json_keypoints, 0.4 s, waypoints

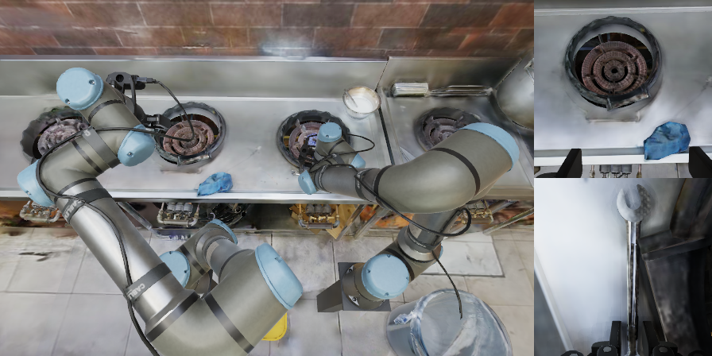R 436 -179 13, 0 0 -100, 96 -29 0, 20. L 374 376 416, 45 0 -89, -1 -100 0, 88. Camera -144 24 1051, 48 1 -87, 1 -100 0
{"right": {"points": [435.5, -178.9, 133.0, 416.4, -173.6, 12.9, 455.0, -185.3, 13.0]}, "left": {"points": [319.0, 376.6, 523.0, 373.1, 322.4, 416.1, 374.0, 430.0, 416.2]}}

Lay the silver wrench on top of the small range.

{"right": {"points": [435.8, -178.6, 133.0, 426.2, -176.4, 13.0, 445.4, -182.2, 13.0]}}
